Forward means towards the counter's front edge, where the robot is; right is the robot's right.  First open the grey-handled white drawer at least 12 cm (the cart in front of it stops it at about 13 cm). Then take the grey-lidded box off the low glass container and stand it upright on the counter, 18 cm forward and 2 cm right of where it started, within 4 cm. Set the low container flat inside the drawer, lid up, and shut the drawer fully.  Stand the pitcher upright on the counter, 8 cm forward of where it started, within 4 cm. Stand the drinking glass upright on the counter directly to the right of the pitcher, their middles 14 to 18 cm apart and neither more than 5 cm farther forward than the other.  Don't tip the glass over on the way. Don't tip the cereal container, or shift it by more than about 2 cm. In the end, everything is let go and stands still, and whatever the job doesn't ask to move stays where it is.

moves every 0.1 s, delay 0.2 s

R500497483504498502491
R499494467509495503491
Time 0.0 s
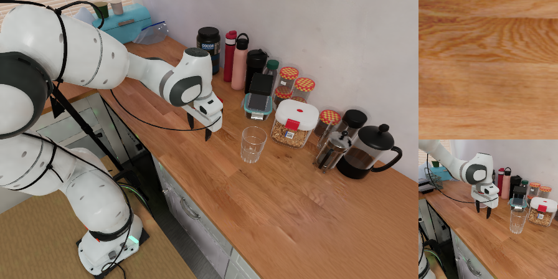C548 R490657399498600502569502428085e417543315

R498488444515492505482
R496487435517491505485
R495489430520490505478
R495492432521490504484
R491499434523491501477
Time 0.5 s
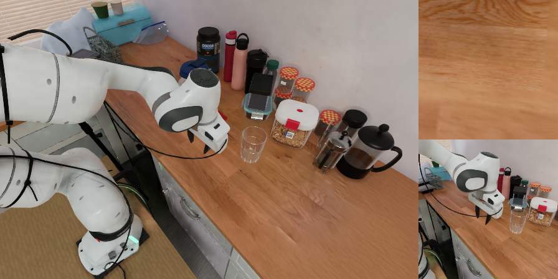C548 R490653375490597522577522439058e404549298

R490504433525492499483
R487511439526494495477
R486515445526495493484
R486525458526496491478
R486533466526498490484
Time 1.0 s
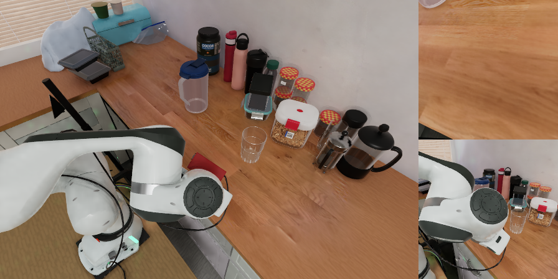C548 R486654341486578561584542466019e384564281

R489548485522501487500
R491557500520504486500
R494559516516505487500
R495558519514505488500
R498551517510505491500
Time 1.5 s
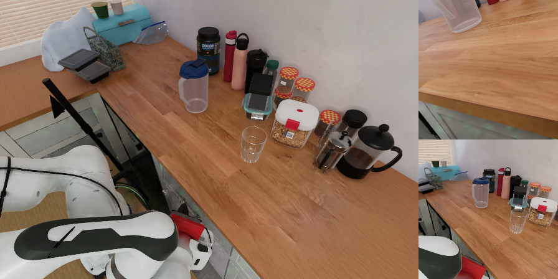C548 R480674332501548588592533481000e384572272

R500544515507503494500e526538458
R505536511503501498500
R506530507
R503517504
R501505502
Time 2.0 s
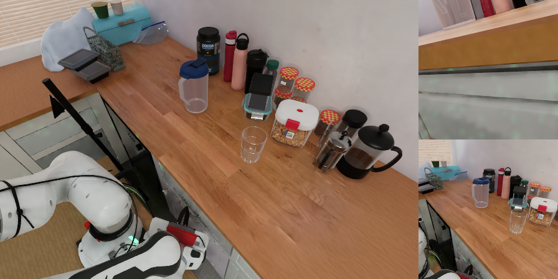C548 R480696339510535593594526480000e398586253

hold
hold
hold
hold
hold
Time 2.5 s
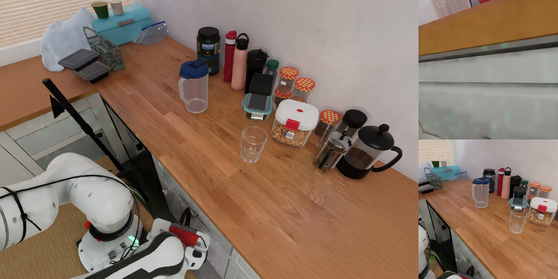C548 R480699340510535593594526480000e401589250

hold
hold
R500502500
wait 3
R500507500
R500508500
R501508500
R500510498e504506496
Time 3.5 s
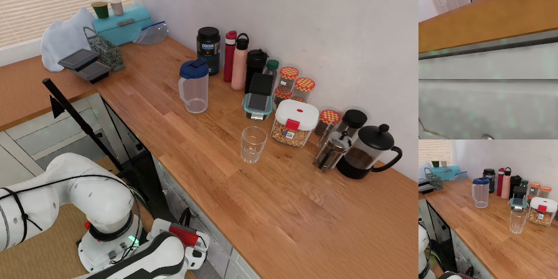C548 R480700340510535593595526480000e402590249

R500510499
R499510496
R496508493
R493506490
R482505481
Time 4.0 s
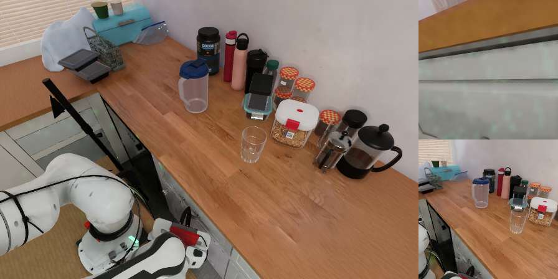C548 R481701341510533594595526481000e402591249

R474504473
R470504469
R471505471
R484506483
R485506483
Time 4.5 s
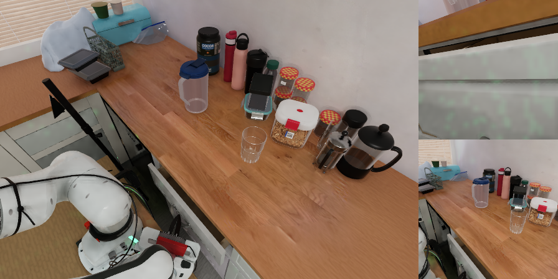C548 R471701332510534593595526480000e395584255

R483507481
R481506479e489493511
R482506481e488494511
R488505486
R489505487
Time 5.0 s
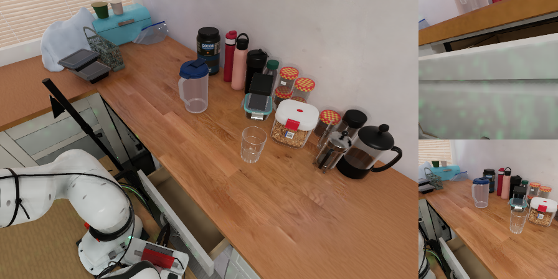C548 R462701324510533594595526481000e391580260

R489505487
R491505488
R494506492
R495506492
R494506491
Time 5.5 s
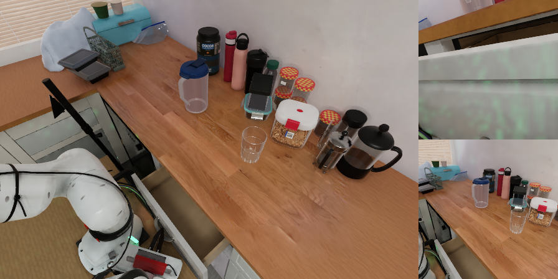C548 R458701320510534594595526481000e388578263

R492506490
R492506489
R495505492
R496505493
R496505493
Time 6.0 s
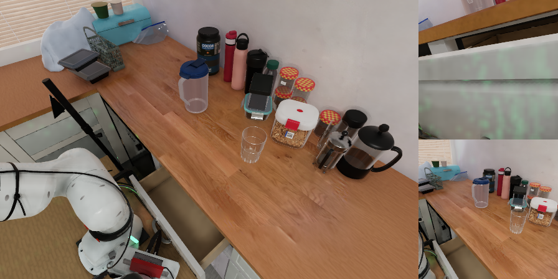C548 R456701318510533594595526481000e388577264

R496506493e496500502
R496506493e496500502
R500500500500500500500
hold
hold
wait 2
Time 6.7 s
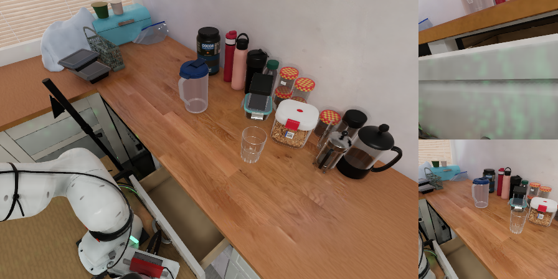C548 R456701318510533594595526481000e388576265

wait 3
R502484495499497503500
R503467490499494507500
R506445486498491511500
R509435485497489512500
R526439492494487514514
R542447499492487515508e530481511
R556458510490486514507e541490495
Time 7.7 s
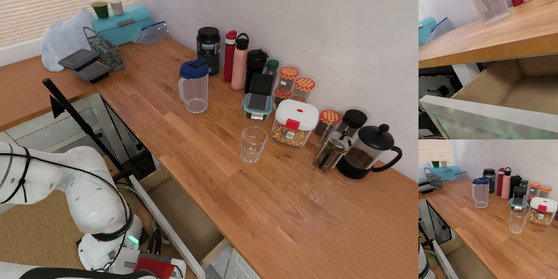C548 R460679312490538592591541493002e397561276

R558462512490486514500
R554464520487490512507
R551464528484494509506
R537466541482502504514
R517480528490504501511
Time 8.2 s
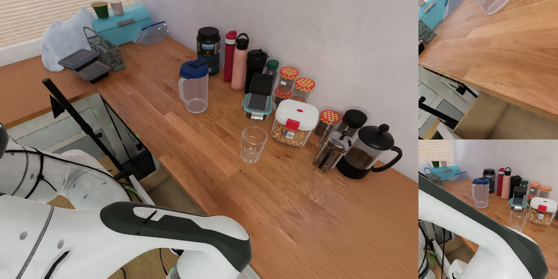C548 R488657319459552575579562500015e417554280

R514480533489507498505
R520475544484510498508
R527465562477510496508
R523470561477510497512
R523473554478511496509
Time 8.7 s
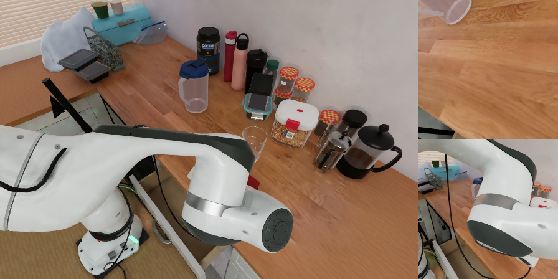C548 R501642339468573560577557472032e413550288

R524470554479509496513
R526471556480508497510
R530477557485505495513
R532480557489502492510
R533487557496497489511
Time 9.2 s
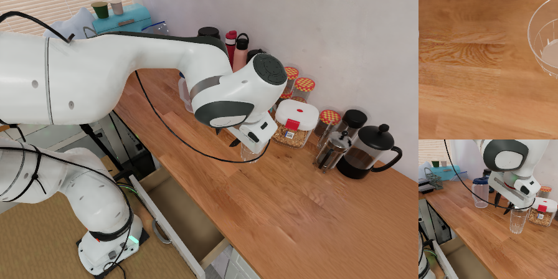C548 R514626370484594532574533441054e416546301

R535493558500492487507
R538502555507488486510
R537506553511484485507
R535509548514482485510
R533509548514482486507
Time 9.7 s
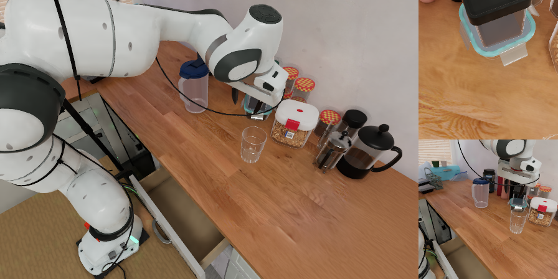C548 R533621400504595531586512451072e429543316

R526508539511486489507
R520506530508490492500
R507502515505495496500
R501502505
R498503500
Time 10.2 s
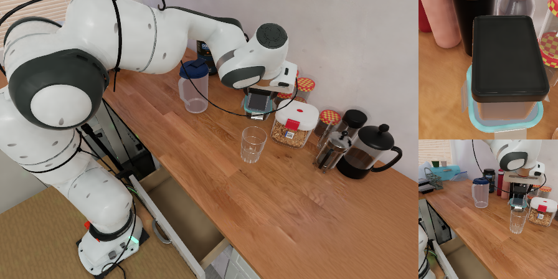C548 R547623419514585550597499475083e439544327

R498503502
R498503502
R498503502
R499502501
hold
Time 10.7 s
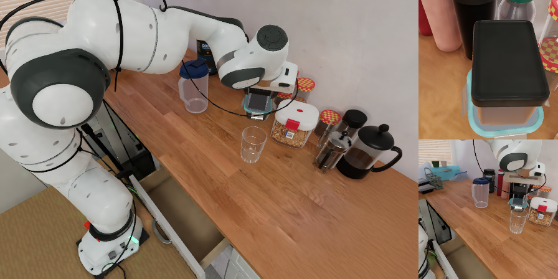C548 R547623419514585551597499475083e439545327

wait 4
R503515509
R506530517
R510541525
R511538527
R508528526
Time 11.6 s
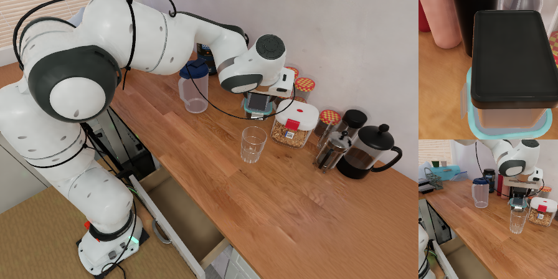C548 R548633424513585551597500475083e442546333

R507524524
R506519521
R506518519
R505513514
R504508511
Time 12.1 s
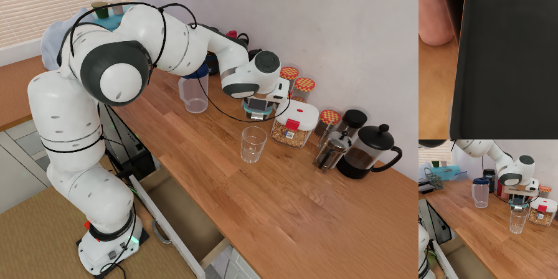C548 R551648436514585551597499475083e450552347

R502502505
hold
R499500500500501501460
R499500500500501501460
R500500500500500500460
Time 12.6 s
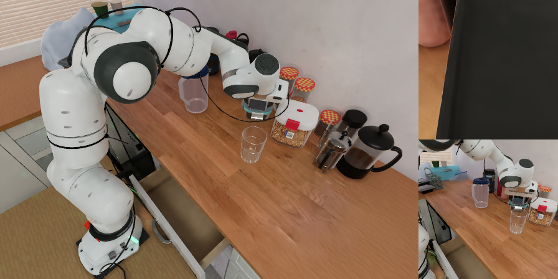C548 R553651440514585551597499475082e452554351

R500500500499500500460
R500500500500500500460
R499489500
R500478500
R500480500
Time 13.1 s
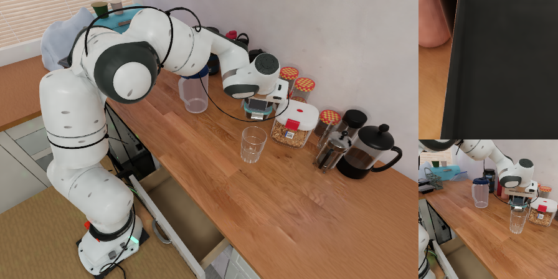C548 R553650440514585551597500475080e452554350

R500492499
R500504500
hold
R501497501
R501497500
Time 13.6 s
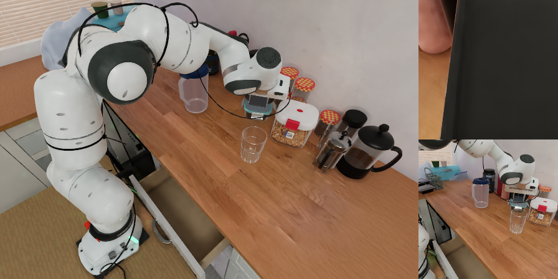C548 R552646440513585551597500475080e451553349

hold
hold
hold
hold
hold
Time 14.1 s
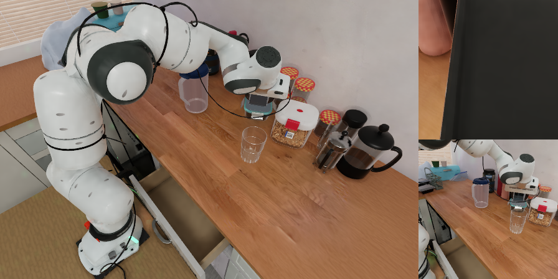C548 R552645440514585552597500475080e449552347

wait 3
R489500488500503500490
R477500476500506500490
R463500465499513500490
R458499463499519500490
R461500467499520499490
R466500471500518499490
R471500473499517499490
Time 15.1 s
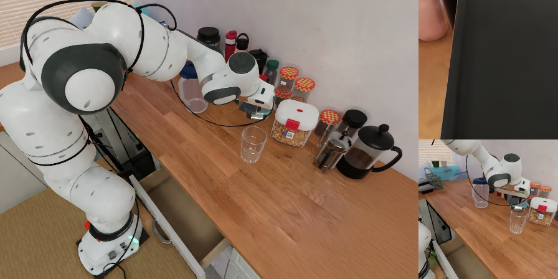C548 R538645426524585547589501454080e440546333

R472500474499517499490
R468504472499518499490
R467508470500519499490
R477524477500513498490
R488536486499506498490
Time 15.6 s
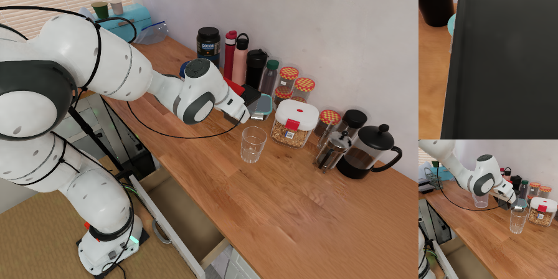C548 R522646411538585536568501427080e427543319

R498542494
R501537498
R502523500
R501514500
R501503501
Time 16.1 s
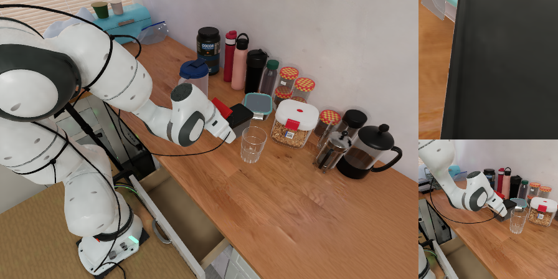C548 R517664405542585532561500421080e426543327

hold
R500500501501500500514
R501500501501500500505
hold
hold
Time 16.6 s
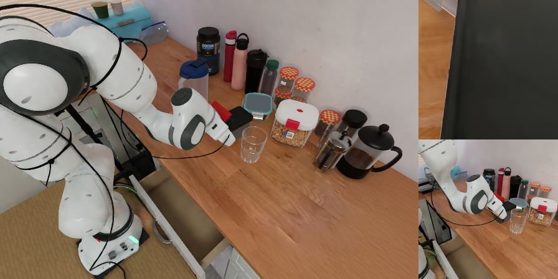C548 R517666405542585532561500421081e428544330

hold
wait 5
R492488494
R484476488
R475464482
R473461481
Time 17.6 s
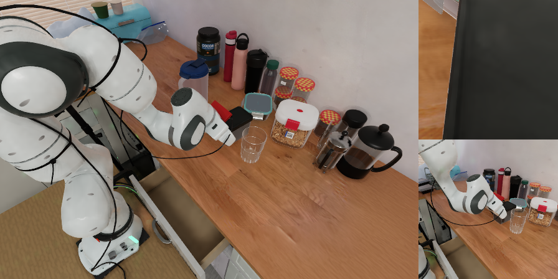C548 R516664404542585533562500421083e426544327

R483457486496500505500
R491450492493500509500
R511454508490494511500
R526467519489487510500
R545490531488482510494
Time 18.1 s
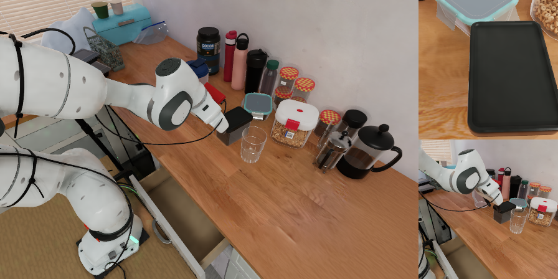C548 R508640397536589527563499422083e411546304

R551497536488478509494
R552498537489477509493
R552496536489478509495
R551495536489478509494
R549496536489478508500
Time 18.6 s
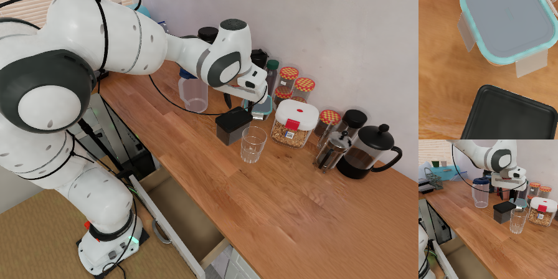C548 R531636413514598514587495452075e435545326

R529497522494487505500
R519496515496492504500
R517494512496490504500
R515497511497494504500
R505502508
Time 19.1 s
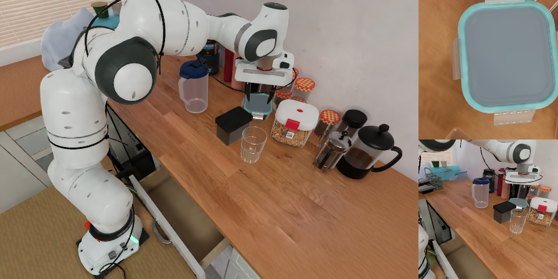C548 R550635426503600501598498480070e453555351

R496498500
R496494499
R498499501
R498501501
R499499501
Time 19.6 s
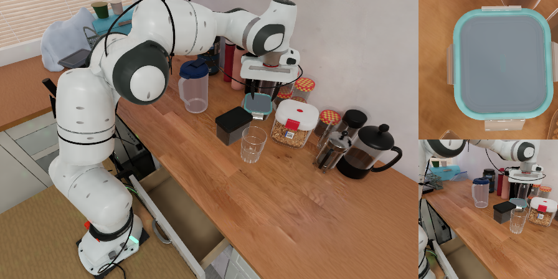C548 R553635428500600499599500483070e457559355

hold
hold
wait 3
R499516497495500498500
R499532494490500496500
R500544494487500495500
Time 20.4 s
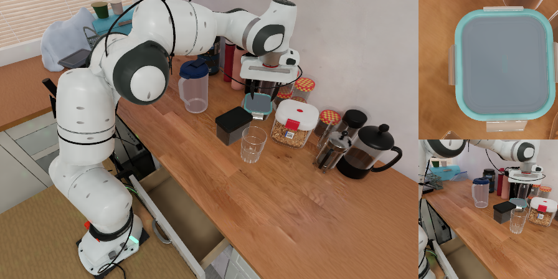C548 R552636428500600499599500483070e457559356

R502544494487500495500
R503535495492500497500
R502531500498500498500
R502519501
R501512502
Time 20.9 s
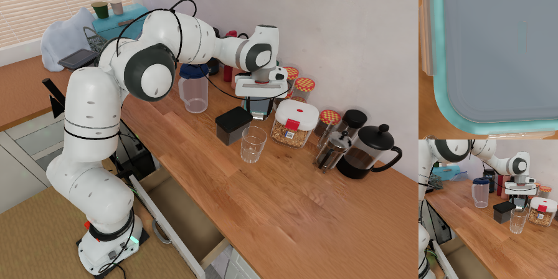C548 R552656425506598481598491484070e458564363

R501504503
R501502502
R501501500500500500460
R501501500500500500460
R501501500500500500460
